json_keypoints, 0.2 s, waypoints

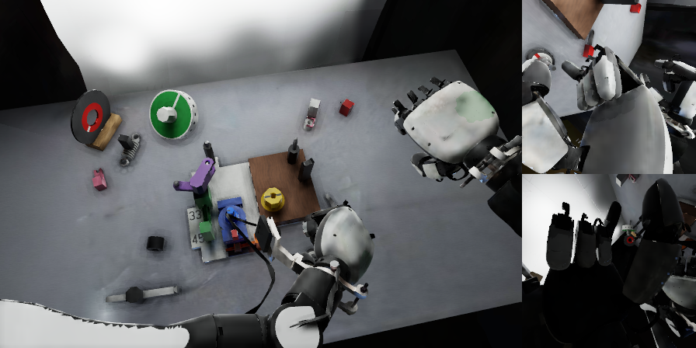R 463 -270 166, 23 38 -90, -88 -32 -36, 35, tips 43 104 69, 46 44 74, 27 74 4, 40 74 -9, 51 73 -27. L 336 -93 57, -14 -11 -98, 60 -80 1, 17, tips 36 -95 68, 35 -51 69, 12 -75 5, 24 -77 -10, 38 -77 -26. Camera 224 18 640, 42 -7 -90, -16 -99 0
{"right": {"points": [435.4, -315.8, 273.5, 486.9, -261.2, 175.9, 438.7, -278.7, 156.2], "thumb": [43.0, 103.9, 69.2], "index": [45.6, 43.6, 74.4], "middle": [26.8, 74.3, 4.5], "ring": [40.2, 74.3, -9.0], "little": [51.4, 72.9, -27.0]}, "left": {"points": [352.3, -79.7, 175.2, 346.9, -107.6, 57.2, 325.0, -78.0, 56.9], "thumb": [35.8, -94.6, 68.1], "index": [34.7, -50.8, 68.7], "middle": [12.3, -74.6, 4.9], "ring": [24.2, -76.5, -9.6], "little": [38.1, -77.5, -25.9]}}

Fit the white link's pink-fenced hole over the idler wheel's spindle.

{"right": {"points": [454.5, -303.9, 262.2, 507.8, -246.3, 166.7, 454.9, -264.7, 144.9], "thumb": [43.0, 103.1, 69.1], "index": [45.6, 45.0, 74.0]}, "left": {"points": [366.1, -50.5, 186.4, 354.4, -84.9, 69.7, 327.6, -47.2, 70.5], "thumb": [35.7, -95.6, 68.4], "index": [34.8, -49.9, 69.1]}}
